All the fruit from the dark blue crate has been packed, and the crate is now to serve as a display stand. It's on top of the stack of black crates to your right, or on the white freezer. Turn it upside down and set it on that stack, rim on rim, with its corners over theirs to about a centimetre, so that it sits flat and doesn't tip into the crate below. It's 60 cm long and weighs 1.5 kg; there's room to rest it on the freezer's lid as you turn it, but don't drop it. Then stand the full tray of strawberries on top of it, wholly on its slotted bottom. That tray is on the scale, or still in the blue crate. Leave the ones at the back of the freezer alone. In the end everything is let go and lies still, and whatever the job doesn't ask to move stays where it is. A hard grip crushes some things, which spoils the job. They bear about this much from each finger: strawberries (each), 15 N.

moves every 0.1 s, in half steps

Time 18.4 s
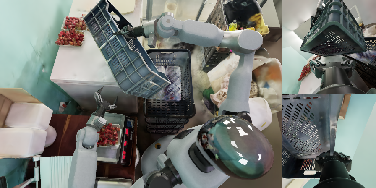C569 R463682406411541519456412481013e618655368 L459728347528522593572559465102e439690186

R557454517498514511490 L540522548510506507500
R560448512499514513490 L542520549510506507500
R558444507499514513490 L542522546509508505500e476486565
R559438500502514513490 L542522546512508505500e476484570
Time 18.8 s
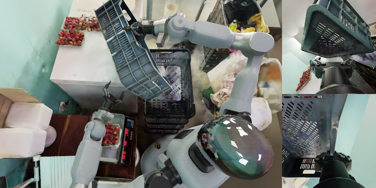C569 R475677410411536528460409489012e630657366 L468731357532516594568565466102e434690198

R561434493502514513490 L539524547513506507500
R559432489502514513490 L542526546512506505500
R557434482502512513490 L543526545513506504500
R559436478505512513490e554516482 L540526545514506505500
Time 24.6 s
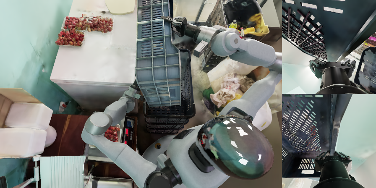C569 R521646397421517559479402499014e665668350 L514734397547469583558582498102e448688278

R497516497 L500490500
R497516497 L500492500
R497518497 L500494500
R497518497 L499494501
R497518497 L499494501
R497518497 L499494501
R497518497 L499494501
R497518497 L499494501
R497518497 L499494501
R497518497 L499494501
R497518497 L499494501
R497518497 L499494501
R511520497496498504505 L490492502500500508500
R525522496496498513500 L482490502501500517500
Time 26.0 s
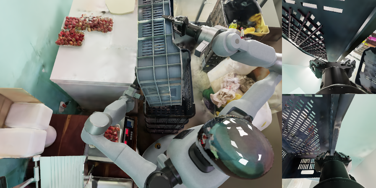C569 R523644398420512559483401498015e666671349 L514732397548470582556583498102e447686278

R532534494496498516500 L475494501501500523500
R529544492493496513505 L472502501499498521500
R529548492493496513500 L473502503499498521500
R531550493493496513500 L473500503499498521500
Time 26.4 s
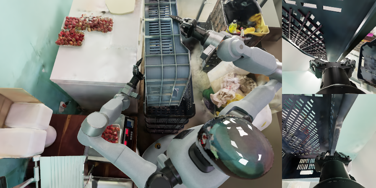C569 R531645398419500559498400497016e674684343 L511731397553476581543590498102e446680276

R531556490493494513500 L473502503499498521500
R531558490492494512500 L475500504499498521500
R528562490492494512500 L476502505499498521500
R528564490493494513500 L476500505502496521500
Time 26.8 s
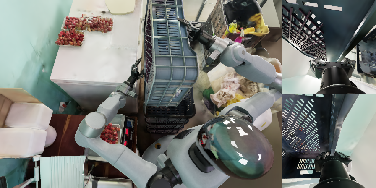C569 R540650398419489557511401496016e680697334 L508731397556484581530595498102e446674274

R528568488493496510500 L478500507502496521500
R528570488492496506500 L482500505501498520500
R526572486492494503500 L483500506501498520500
R526572486493494499500 L486500506502498521500
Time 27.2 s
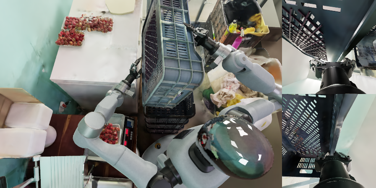C569 R549657398420482557519402495014e685709322 L506732397558492581516599499102e447669273

R528574488491496498509 L489502506502498521500
R526574486493496499500 L492502506502498521500
R523576483493494499514 L492504506502496521500
R522578482493494499500 L490504507502496521500
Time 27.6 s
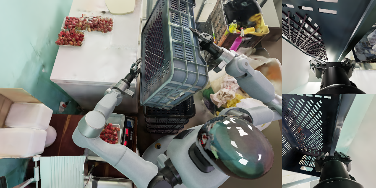C569 R559666399421480558520402495023e687718309 L506733398559499581502600500102e448665273

R522576482494494500496 L493504507502498518500e501486496
R522574482494494500491 L495506506501498520500e501488496
R523576483493494499495 L495504506504496520500
R525576485494494500500 L499496507504498520500
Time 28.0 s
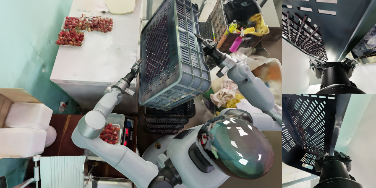C569 R567676398422478558523403493023e687724294 L505734398559507581488599501102e449661272

R522580485494494500500 L502502507504498520500
R519580485493494499500 L503504506504498520500
R516580485493494499500 L506506505502498518500
R516580485494492500500 L506506505502498518500
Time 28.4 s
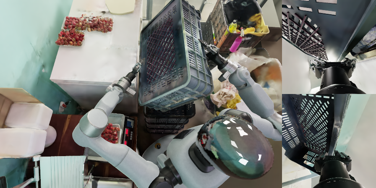C569 R575687398423475558526404493028e685727283 L507736398557514581475597502102e452657273

R514582485496492499500 L506506505504498520500e503492497
R512582484494494497500 L506506505504498520500e501494496
R514580485496494499500 L506498508504498517500
R512580487496494499508 L507496510505498518500
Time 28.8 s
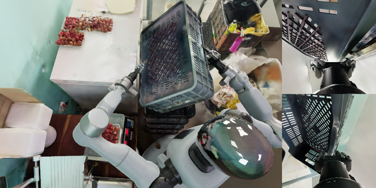C569 R582698398423473558528404492032e683729275 L508738398555521581462592502102e453655273

R511584488496494499509 L507498510506498520500
R508582486496494499500 L510506504505498518500e504494501
R504578484496492499500 L516512501504498517500e500500500
R504574484497492500500 L517510502502498515500
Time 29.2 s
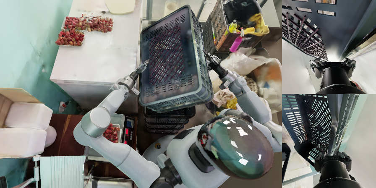C569 R589711398424471558530405492037e681732270 L509740399551526582450587503102e455653273

R502576486497494500506 L517510502502498515500
R504578487497494500500 L517508502505500518500
R499578486496492499500e507492507 L517512499504500520500e504500504
R495578485496492499505e513482515 L518518498502500518500e500504503
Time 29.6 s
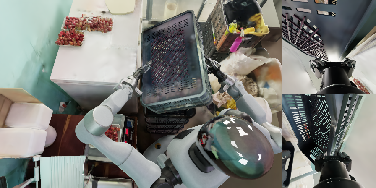C569 R594723398425469559532406491040e679734269 L512742399548532582439579505102e457651275

R494580486497492497500 L516514501502498515500
R494580486497492497505 L516514501502498515500
R494576489497492500500e510496528 L520514499502500518500
R490576488497492500505e517486538 L520518496502500518500e502506507
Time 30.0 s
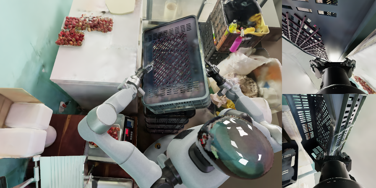C569 R598735398426467559534407491043e680734271 L514743400544535583432573505102e460649276

R484582488497492497500 L517524496502500518500e495514506
R487580488499492499500 L518522498502498515500
R487574491499492501505e506502544 L523520499502500515500
R488574492497494500500e512494552 L525520496502500518500e506508514
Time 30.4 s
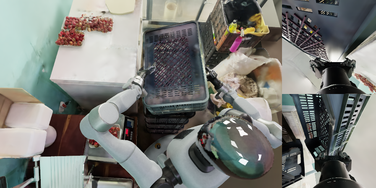C569 R601750398426465558536407490046e680735278 L516747400537541583422562505102e461649278

R480576490496492499500 L520524494502500518500e499516510
R480574490497492500505 L521524492501500514500
R479566494499492501500e493516546 L521526495501500514500
R480556495499494501500e501504550 L521522495501500514500e499520513
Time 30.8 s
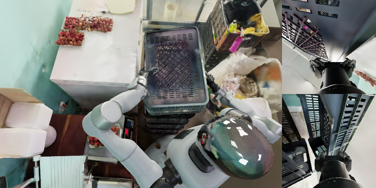C569 R602763398427464558538408491048e679738284 L517749400533543584416554504102e463649280

R474544493499492499505 L518524492500500511500e485530505
R476524491499494499500 L514520491
R477516492500494500500 L515518492500500503500
R474514493501494501500e501496534 L515518492499500504500
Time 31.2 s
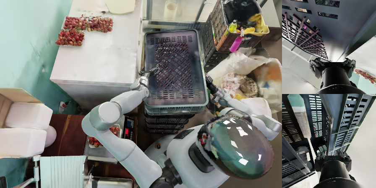C569 R601770398427464558538408492050e679739289 L518750400529545584413549504102e461652280

R476516494500494500500e504492539 L515520492500502506500e480534501
R476514494500492500500 L514518491e470542497
R476508494500494500505 L512520490497500500500
R476506494500494500500 L514522488
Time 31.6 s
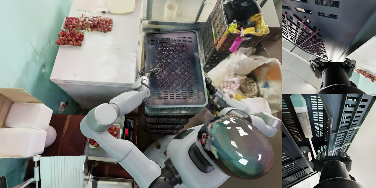C569 R601774398426465558538408492050e679739293 L518751400528546584411546504102e458656279

R476506494501494501500e499500521 L515520489500500503500e486530503
R479506494501494501500e498500523 L515522489e482536502
R477502495500494500500 L514524488497500500500
R479496497 L514524488
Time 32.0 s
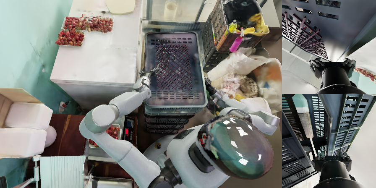C569 R601776398426465557538408492051e678739295 L519751400527546585411545504102e456659279

R479492497 L514520488e494516503
R479490494 L514520488e494516503
R479490494 L511520488
R479490494 L511522488
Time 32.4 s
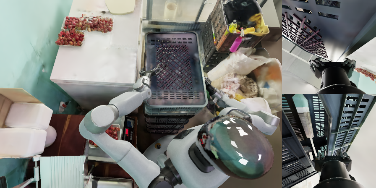C569 R601776398426465558538408492051e678740295 L519751400527546585410544504102e455660279

R477488495 L511522488
R477488495 L511522488
R479490494 L511522488
R479490494 L511522488
R477488495 L511522488
R477488495 L511522488
R479488494 L511522488
R479488494 L511522488
R476498494504494501500 L508534486501502499500
R473506494506494500500 L506544484
R472512496506494500500 L503552481503500497500
R472510496507496501500 L505550480e474560498
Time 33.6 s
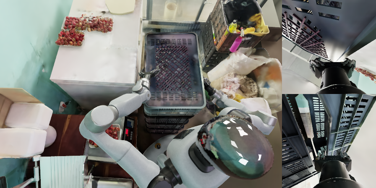C569 R600779398426464556537408490051e676742296 L518754400527543586411544506102e454663279

R474510495506496500500 L506546481e473562494
R476510497 L509546484
R480506498 L515540487
R479504497 L514536488
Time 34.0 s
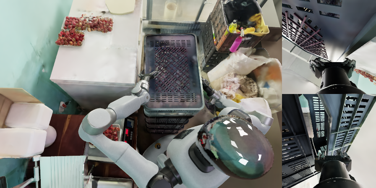C569 R600783398425463556537408488051e674745297 L517758399527543586411545506102e450670278

R486500498 L505532486e484540494
R492494500 L494528483e477540484
R489498500501496501514 L481520485
R489504500 L471514490
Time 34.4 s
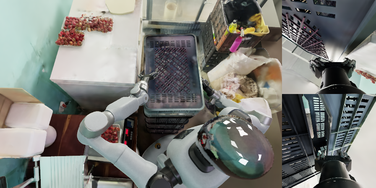C569 R599784398425463554537408488057e673746298 L518758398530542585411546509102e447673275

R497510500 L461498489
R507518498499498501495 L451484488499494501500
R525524496499500501492 L450488487499492501500e480492465
R538526497499502501493 L446508485494490503500e482498470
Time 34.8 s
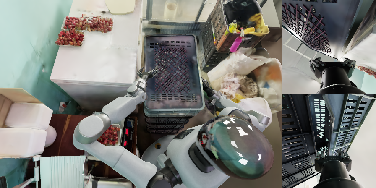C569 R602787397424462553538408488057e671748299 L516748398533539586412546513102e445670270

R528520499 L453526486492488503500
R524510500497506500500 L456530489493488502500
R525502499497508500500 L458536486493490502500
R528502496499510501500 L454536488493490502500
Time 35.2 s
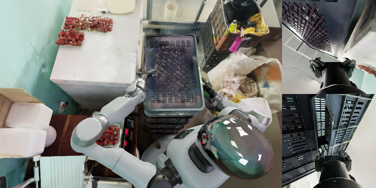C569 R607789396426462556537408487056e672747298 L516745397533539586412546513102e443669267

R523500499500508500500 L457536488493488502500
R517500499499508501500 L457538490492488503500
R516498501499506501500 L460540490492488503500
R511500500499506501500 L456538492493488502500
